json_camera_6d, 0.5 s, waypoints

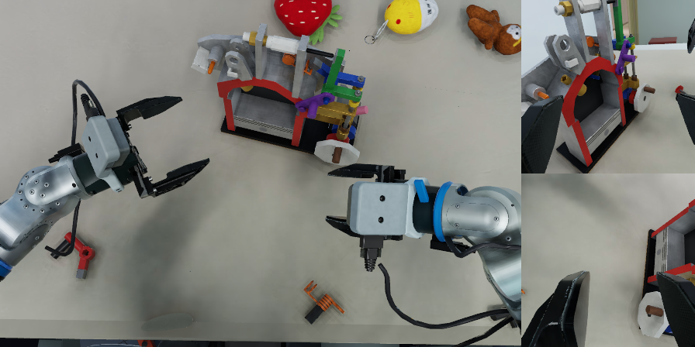R 90 29 525, -73 -6 68, 5 -100 -4, 50. L -89 -50 531, 90 -41 16, 44 88 -18, 81. Camera 663, 0 -36 -93
{"right": {"position": [0.090, 0.029, 0.525], "rotation": [-0.683, -0.001, -0.730, 0.048, -0.998, -0.044], "gripper": 0.050}, "left": {"position": [-0.089, -0.050, 0.531], "rotation": [0.067, -0.234, -0.970, 0.435, 0.882, -0.183], "gripper": 0.081}}

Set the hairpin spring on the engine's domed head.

{"right": {"position": [0.098, 0.070, 0.544], "rotation": [-0.794, 0.214, -0.569, -0.282, -0.959, 0.032], "gripper": 0.050}, "left": {"position": [-0.095, -0.036, 0.533], "rotation": [-0.102, -0.320, -0.942, 0.456, 0.827, -0.330], "gripper": 0.082}}
